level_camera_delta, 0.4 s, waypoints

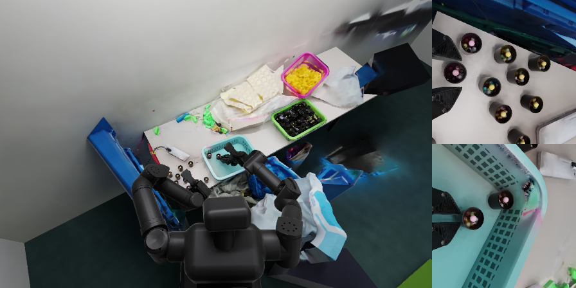R 45 1361 703, -55 75 38, 57 0 82, 11. L -162 1339 488, -37 86 35, 68 -1 74, 37. Camera 1388, 0 86 51, 100 0 0

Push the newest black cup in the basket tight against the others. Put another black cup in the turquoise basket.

R478499514501498501499 L499520499499500500499
